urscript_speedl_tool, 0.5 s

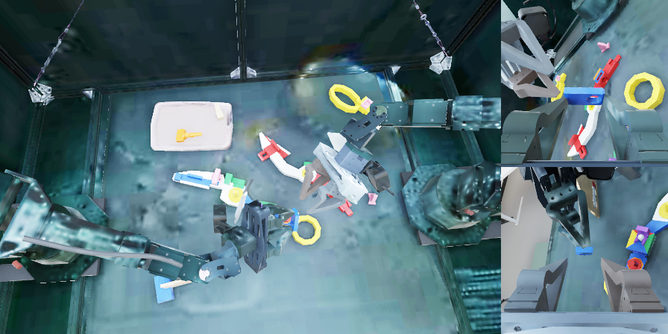R 110 610 169, -51 64 -57, -18 57 80, 42. L 75 640 139, 77 40 50, -2 80 -60, 41. Camera 795, -1 93 37, 100 1 0

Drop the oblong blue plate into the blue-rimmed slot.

speedl(in_tool([0.001, 0.000, 0.035, -0.01, 0.01, -0.01]), a=5) # right
rq_move(61) # right
speedl(in_tool([0.000, 0.000, 0.000, 0.00, 0.00, 0.00]), a=5) # left
rq_move(122) # left
